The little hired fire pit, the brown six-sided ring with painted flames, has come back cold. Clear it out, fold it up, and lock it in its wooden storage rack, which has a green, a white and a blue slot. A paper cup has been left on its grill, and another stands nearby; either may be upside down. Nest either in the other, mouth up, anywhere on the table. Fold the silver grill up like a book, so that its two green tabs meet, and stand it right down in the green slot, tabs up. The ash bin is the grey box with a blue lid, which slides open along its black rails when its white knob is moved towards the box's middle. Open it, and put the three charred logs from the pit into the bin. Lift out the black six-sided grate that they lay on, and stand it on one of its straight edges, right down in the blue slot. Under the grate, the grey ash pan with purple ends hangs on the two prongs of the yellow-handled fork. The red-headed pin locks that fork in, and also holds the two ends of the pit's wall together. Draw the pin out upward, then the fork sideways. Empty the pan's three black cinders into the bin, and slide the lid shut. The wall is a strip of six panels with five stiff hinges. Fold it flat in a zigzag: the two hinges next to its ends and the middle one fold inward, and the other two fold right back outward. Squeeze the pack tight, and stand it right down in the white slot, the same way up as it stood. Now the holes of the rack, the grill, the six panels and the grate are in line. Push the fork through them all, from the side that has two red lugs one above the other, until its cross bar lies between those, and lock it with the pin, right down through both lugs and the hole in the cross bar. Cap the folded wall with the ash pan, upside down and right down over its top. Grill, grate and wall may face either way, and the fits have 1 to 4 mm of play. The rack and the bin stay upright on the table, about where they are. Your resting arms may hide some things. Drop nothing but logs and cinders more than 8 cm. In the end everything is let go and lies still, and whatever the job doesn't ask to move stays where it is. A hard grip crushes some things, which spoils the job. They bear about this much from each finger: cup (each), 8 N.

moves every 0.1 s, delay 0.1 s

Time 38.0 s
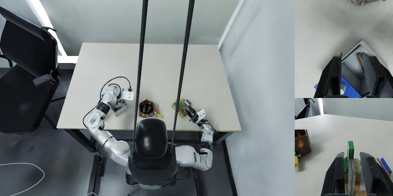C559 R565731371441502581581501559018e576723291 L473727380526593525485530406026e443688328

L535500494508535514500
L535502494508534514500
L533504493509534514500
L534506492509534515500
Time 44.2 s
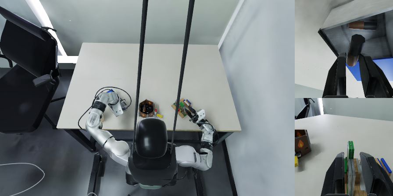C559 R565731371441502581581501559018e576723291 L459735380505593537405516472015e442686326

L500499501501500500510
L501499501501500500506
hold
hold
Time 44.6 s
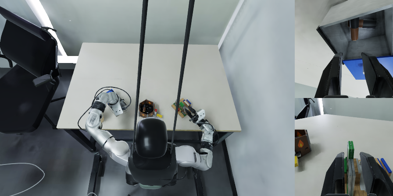C559 R565731371441502581581501559018e576723291 L458735381505593537406517471025e442685326

hold
L512496500499503502500
L523493500499507503500
L545495499498514506500
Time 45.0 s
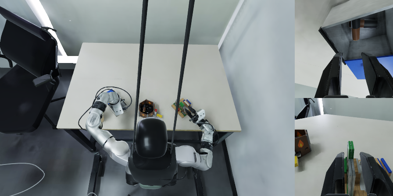C559 R565731371441502581581501559018e576723291 L460734381504593537405515473025e443685328

L560499497497518509500
L569501494498521512500
L566500493499520514500
L557500492500518513500
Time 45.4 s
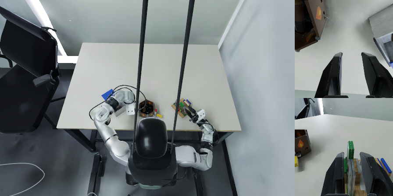C559 R565731371441502581581501559018e576723291 L482733380502594535400503496025e453685334

L549500493501516512500
L531500495501510509500
L522500497501507507500
L508500499501502504500
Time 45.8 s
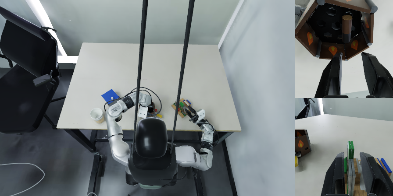C559 R565731371441502581581501559018e576723291 L500733377497593536402491517025e465685339

L502499500
L498499501
hold
hold
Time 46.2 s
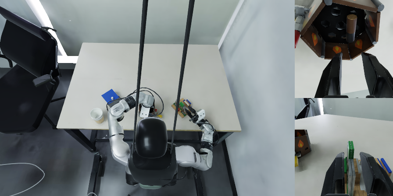C559 R565731371441502581581501559018e576723291 L501733376496593537402488518025e468685340

L499511502
L498522503
L497529505500500501500
L496528506
L497523506
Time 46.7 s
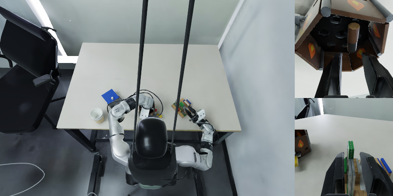C559 R565731371441502581581501559018e576723291 L501740377496593536402488519025e468688340

L497519505
L499511504
L499505502
L499502501500500501495
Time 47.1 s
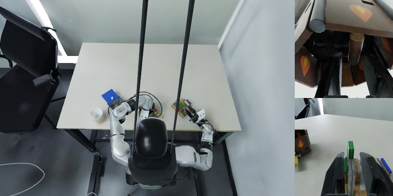C559 R565731371441502581581501559018e576723291 L500746378495593536402488518025e469691340

L499501500500501501495
L499501500500501500490
L500501500500501500490
L499501500500500500491
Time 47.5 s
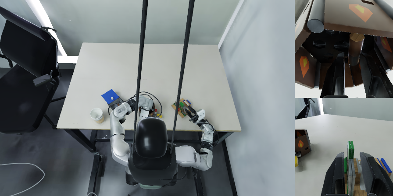C559 R565731371441502581581501559018e576723291 L500746378495593537403488519016e470691340

L500501500500500500493
L500501499500500500495
L500501500500500500495
L500487499500500500505
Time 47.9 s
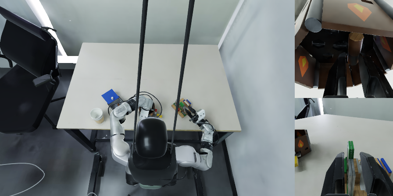C559 R565731371441502581581501559018e576723291 L500746379495593537403487519014e470691340

L500473498
L500466496
L501466495
L490475497499498499500
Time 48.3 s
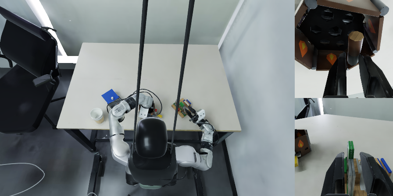C559 R565731371441502581581501559018e576723291 L499739379494592538403486518014e468687340

L482482498499496499500
L465488499499493499500
L451488500499491498500
L442494500499491498500
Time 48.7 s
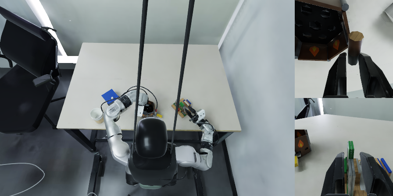C559 R565731371441502581581501559018e576723291 L488732379490592537402485511014e461683338

L439500500499491498500
L443506501500491499500
L448508503501491500500
L463507503501494500500
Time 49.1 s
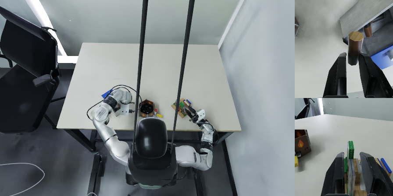C559 R565731371441502581581501559018e576723291 L466733379487593534401487498014e450683333

L472505503501496500500
L486502502
L494500501
hold
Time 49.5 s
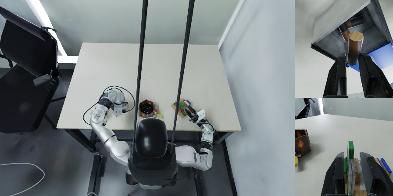C559 R565731371441502581581501559018e576723291 L458735380485593534401486494014e447684331

hold
hold
hold
hold
hold
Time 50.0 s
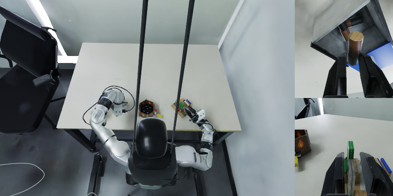C559 R565731371441502581581501559018e576723291 L458735380485593534401487494014e447684331

hold
L500500500500500500514
L500500500500500500511
L500500500500500500507
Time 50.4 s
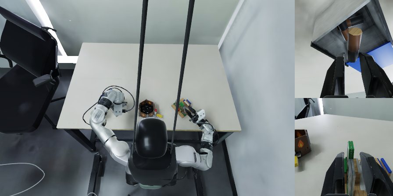C559 R565731371441502581581501559018e576723291 L458735380485593534401487493021e447684331

hold
hold
hold
L509496502502496493500
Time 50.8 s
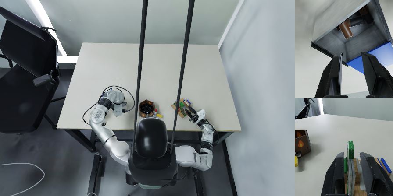C559 R565731371441502581581501559018e576723291 L458735380485593534401487493025e447684330

L518491504504492486500
L532492505505486477500
L541494506506483471500
L544495506505479468500
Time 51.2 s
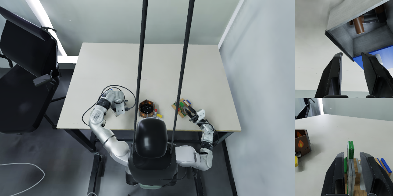C559 R565731371441502581581501559018e576723291 L463733381497593537402504481025e446684330

L542494506503477468500
L542493505499476469500
L540492504497475470500
L537494502493474472495
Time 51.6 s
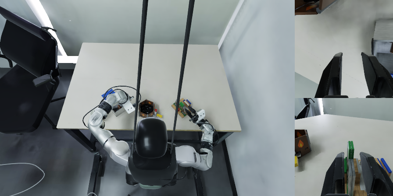C559 R565731371441502581581501559018e576723291 L477733383519589541418537456025e444688329

L535496500490474473495
L533497499486474474500
L531498497483474475500
L530500494480474478500
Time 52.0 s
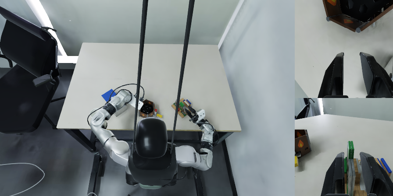C559 R565731371441502581581501559018e576723291 L489732383533586538451550429021e446692330

L528501492478475480500
L527502490475476483500
L527503488472478484500
L525504488472480487500
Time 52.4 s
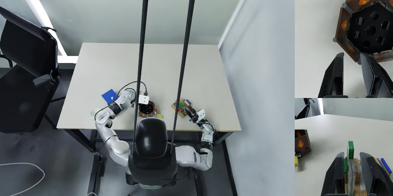C559 R565731371441502581581501559018e576723291 L499734380543587525485534407021e451694333

L524502487473482488500
L516501490479486492500
L513499492484490494500
L508497496491495496500
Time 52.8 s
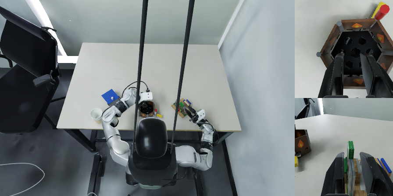C559 R565731371441502581581501559018e576723291 L505735377549587510507508401021e457696336

L505497498496498498500
L503496499
L504496499
L504496499
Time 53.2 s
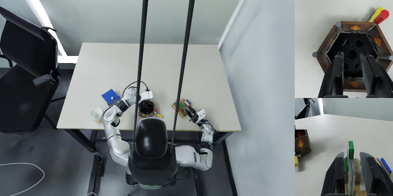C559 R565731371441502581581501559018e576723291 L506736376550586507513500401021e459696337

L504497499
L503498499
L502498499
L501498499
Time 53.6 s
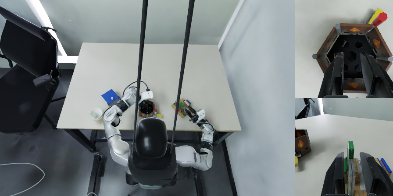C559 R565731371441502581581501559018e576723291 L507735376550586506512500401021e459696337

hold
hold
hold
hold
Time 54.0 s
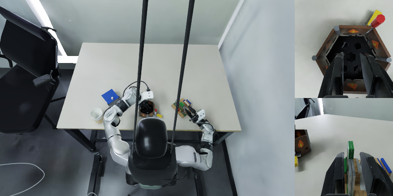C559 R565731371441502581581501559018e576723291 L507735376551586506511500401021e460696337

L504511501500501500500
L509522501
L510529502500501501500
L507531503501501502500
L505525502
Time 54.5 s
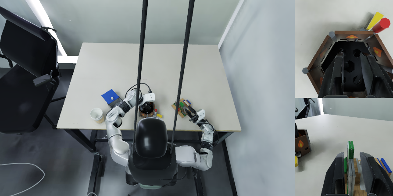C559 R565731371441502581581501559018e576723291 L511741375552585504509499400021e462699337

L501521502
L499513501
L498508501
L498505500
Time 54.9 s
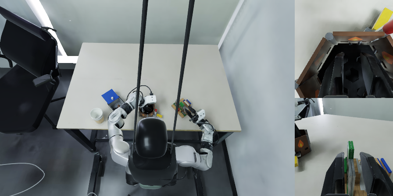C559 R565731371441502581581501559018e576723291 L513746376552585504509500400021e464702337

L498505500
L499504499500500502480
L499504499500500502480
L499504499500500501492
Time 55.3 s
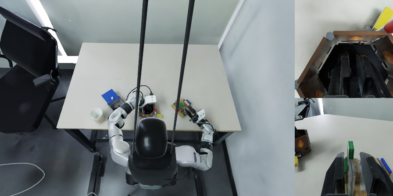C559 R565731371441502581581501559018e576723291 L512746376552585504509500400004e464702337

L498504500
L498503500
L498503499
L498496499
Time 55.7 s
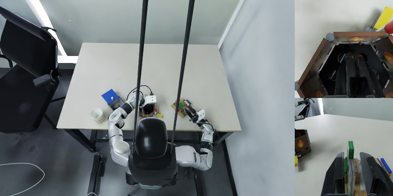C559 R565731371441502581581501559018e576723291 L513746376552585505508501400000e464702337

L498490499
L499484499
L502478500
L504471500
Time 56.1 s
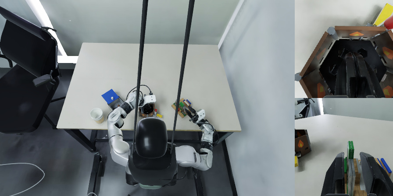C559 R565731371441502581581501559018e576723291 L511745376549587505510500401000e464700338

L505466500
L505466499500501497500
L505470499500501497500
L504480499
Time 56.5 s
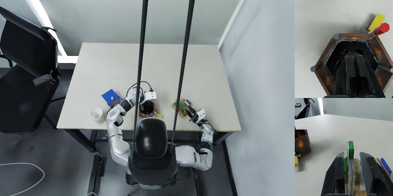C559 R565731371441502581581501559018e576723291 L511736376548587506510501401000e463696338

L504487499500501497500
L504491500500501497500
L504491500500501497500
L504491501501501497500
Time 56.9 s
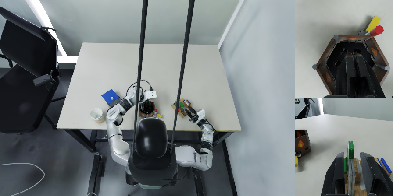C559 R565731371441502581581501559018e576723291 L511734376548587505510500401000e463694338

L505491500501502497500
L503493500
L502496500
L501498500
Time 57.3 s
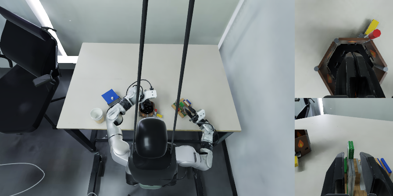C559 R565731371441502581581501559018e576723291 L512732376550586505509500400000e463694339

hold
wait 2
L498502500500500500520
L495505499500500500520
L494507499500500501514
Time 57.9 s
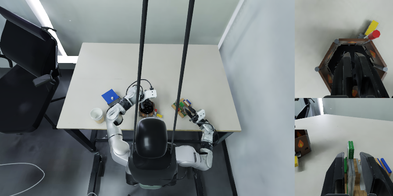C559 R565731371441502581581501559018e576723291 L512732376551586505509501400011e463694338

L494508498
L494508498
L493508499
L495506499
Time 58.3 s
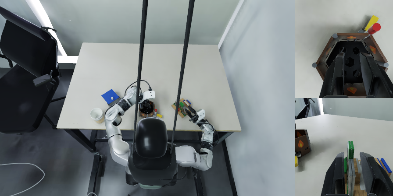C559 R565731371441502581581501559018e576723291 L510734375551586504508500400019e461695338

L497504500
L498504500
L498504500
L498504500
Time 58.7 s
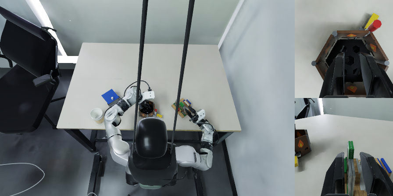C559 R565731371441502581581501559018e576723291 L509734375551586504508500400019e461695338

L498504500
L499503500
L499502500
hold
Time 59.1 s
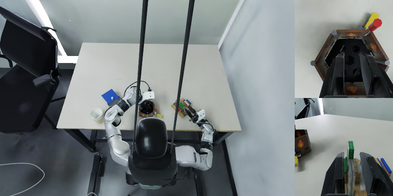C559 R565731371441502581581501559018e576723291 L509735375551586504508500400019e461696338

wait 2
L502511501
L505522502
L507528503500499500500
L506527504
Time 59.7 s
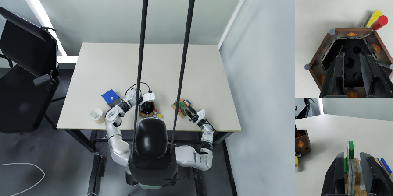C559 R565731371441502581581501559018e576723291 L510740375551586503509499400019e462698338

L504521504
L503515502
L501508502
L501503501
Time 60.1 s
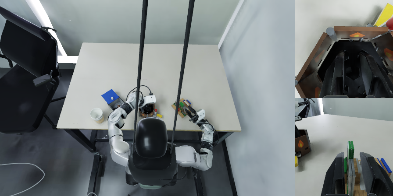C559 R565731371441502581581501559018e576723291 L512747376551586504510499401019e464702337

hold
hold
L500500500500500500481
L500500500500500500481
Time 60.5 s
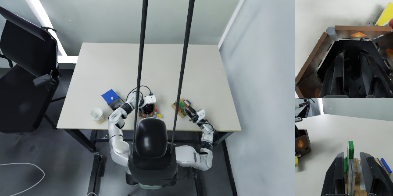C559 R565731371441502581581501559018e576723291 L512747376551586504510499401017e465702337

L500500499500500500485
L500501499500500500486
L500501499500500500486
L500494499
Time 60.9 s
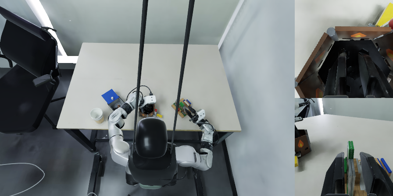C559 R565731371441502581581501559018e576723291 L512747376551586505510500400014e464702337

L500488499
L501482499
L501479500500501499489
L503473500500501498489
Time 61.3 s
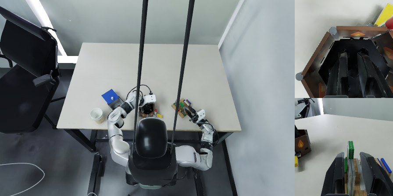C559 R565731371441502581581501559018e576723291 L511744376549587505510500401012e464700338

L502469500500500498489
L503469500
L503472499
L502482499
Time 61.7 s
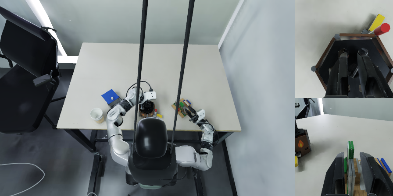C559 R565731371441502581581501559018e576723291 L511736377549587506510500401012e463696338

L502490500
L502494500
L502494501
L502494501
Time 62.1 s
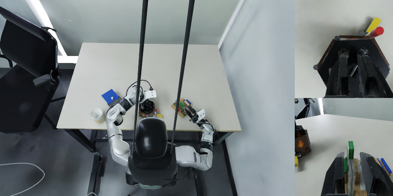C559 R565731371441502581581501559018e576723291 L511734376549587505510500401012e463694339

L502494501
L501496501
L501497500
hold
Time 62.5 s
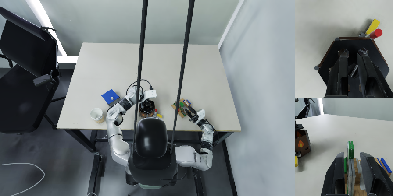C559 R565731371441502581581501559018e576723291 L512732376550586505510500401012e463694339

hold
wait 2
R493496498498502509500 L511488498505502495490
R485493496495503517500 L522477496510504490490
R474488493490503527500 L534468494516504482490
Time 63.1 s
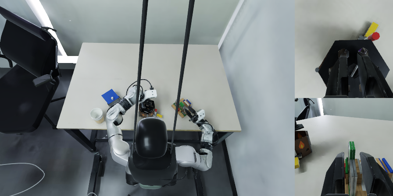C559 R563730370442500581581506558018e575724290 L513730376553584507509503400012e463695338

R468486491486502531500 L538467493519502476490
R460486488483497531500 L536469494520497473490
R455487485480493530500 L532470497521492472490
R453489481480489525500 L524476500519489474490
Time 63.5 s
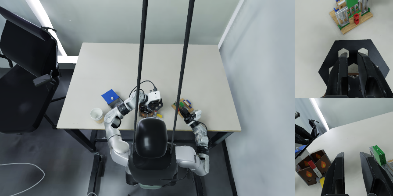C559 R555727368445494584577537553018e572726285 L524722374571568520510518402012e460699337

R452491478480486522500 L518481500517488476490
R461493481484486516500 L512486501513490481490
R470495484488488512500 L508490501510492487490
R483498490493493506500 L504493502507495493490
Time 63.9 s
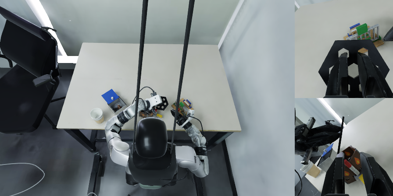C559 R539723362435496576555568550018e572726283 L531717374582539542532530410012e458712331

R490498495497496503500 L502496501504498497490
R495500498 L501498500
R497500498
R498500498
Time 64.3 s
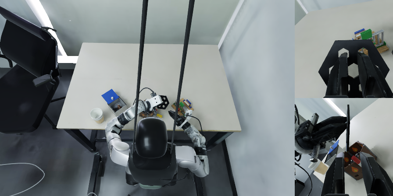C559 R537722361432497574550571549018e572726283 L531715374582534546536532412012e459714330

R498500498
R498500499
R498501499
hold
